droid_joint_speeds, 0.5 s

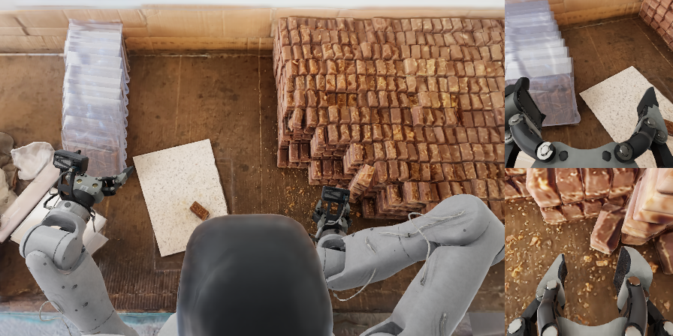R joints 25 -54 -67 -130 84 36 -73, 400 -245 31, 81 -15 -57, -18 -98 0, 61. L joints 82 -84 -123 -127 51 -32 -63, 460 341 227, 93 -26 -26, -27 -96 0, 121. Camera 66 -7 1112, 39 -1 -92, -1 -100 1

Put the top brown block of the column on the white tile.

[0.06, 0.04, -0.03, -0.08, 0.01, 0.02, -0.03, 0.50, 0.00, 0.00, 0.00, 0.00, 0.00, 0.00, 0.00, 0.00]
